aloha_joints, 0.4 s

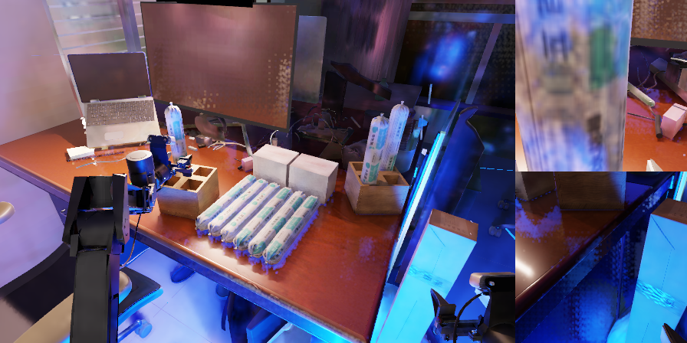R joints 1 1 0 -11 -1 -1, 240 -295 85, 97 4 -25, 4 -100 -1, 88. L joints 10 137 98 39 26 -2, 673 340 149, 96 -28 -3, -28 -96 3, 72. Camera -127 79 588, 85 2 -53, 2 -100 -1
[0.169, 2.386, 1.719, 0.685, 0.459, -0.041, 0.82, 0.023, 0.023, 0.000, -0.196, -0.018, -0.017, 1.00]

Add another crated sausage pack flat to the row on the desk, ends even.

[0.170, 2.390, 1.724, 0.678, 0.453, -0.035, 0.82, 0.023, 0.023, 0.000, -0.196, -0.018, -0.017, 1.00]
